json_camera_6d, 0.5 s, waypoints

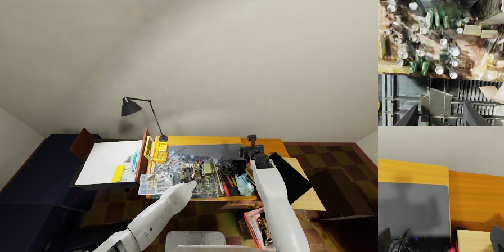R 375 136 843, 13 -19 97, 98 -11 -15, 89. L -5 395 892, -3 42 91, 99 -8 7, 39. Base. Camera 966, 0 -63 -77
{"right": {"position": [0.375, 0.136, 0.843], "rotation": [-0.136, -0.975, -0.173, 0.982, -0.110, -0.151], "gripper": 0.089}, "left": {"position": [-0.005, 0.395, 0.892], "rotation": [-0.106, -0.904, 0.414, 0.994, -0.084, 0.071], "gripper": 0.039}, "base": [0.000, 0.000, 0.000]}

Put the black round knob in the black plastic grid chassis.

{"right": {"position": [0.375, 0.136, 0.843], "rotation": [-0.136, -0.975, -0.174, 0.982, -0.110, -0.151], "gripper": 0.089}, "left": {"position": [-0.004, 0.378, 0.874], "rotation": [-0.094, -0.903, 0.419, 0.995, -0.074, 0.063], "gripper": 0.040}, "base": [0.000, 0.000, 0.000]}
